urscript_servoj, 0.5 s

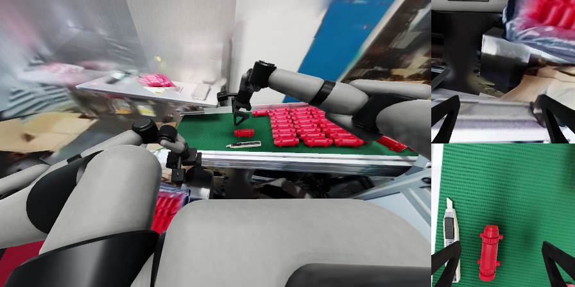R joints -63 31 -52 -102 -9 55 -82, 549 -39 101, 5 20 -98, 100 -1 5, 89. L joints -4 73 -7 -141 -24 -50 -91, 351 179 -23, 0 -3 -100, -3 100 -3, 89. Torso joints 440. Base. Camera 62 58 428, 69 0 -72, -1 -100 0
servoj([-1.1023, 0.5421, -0.8990, -1.7772, -0.1561, 0.9599, -1.4258]) # right
rq_move(2) # right
servoj([-0.0659, 1.2698, -0.1201, -2.4607, -0.4179, -0.8734, -1.5861]) # left
rq_move(2) # left
set_torso([0.440])
set_base([0.000, 0.000, 0.0000])

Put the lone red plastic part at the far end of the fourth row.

servoj([-1.2626, 0.4839, -1.1495, -1.7199, -0.1827, 1.1314, -1.4333]) # right
set_base([0.000, 0.000, -0.0006])
